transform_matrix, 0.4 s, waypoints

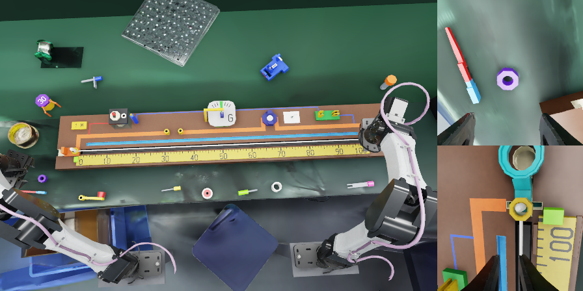R 371 -478 89, 26 -20 -95, -96 2 -27, 14. L 298 630 90, 1 3 -100, 93 -36 0, 46. Camera 81 24 1084, 27 -1 -96, -5 -100 0
right matrix: -0.068 -0.964 0.258 0.371 -0.980 0.015 -0.200 -0.478 0.189 -0.266 -0.945 0.089; gripper: 0.014
left matrix: 0.355 0.935 0.013 0.298 0.934 -0.355 0.030 0.630 0.032 0.002 -0.999 0.090; gripper: 0.046

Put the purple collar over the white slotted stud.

right matrix: -0.067 -0.964 0.256 0.371 -0.980 0.015 -0.200 -0.478 0.189 -0.264 -0.946 0.088
left matrix: 0.377 0.926 0.008 0.297 0.926 -0.377 -0.004 0.626 -0.001 0.009 -1.000 0.061
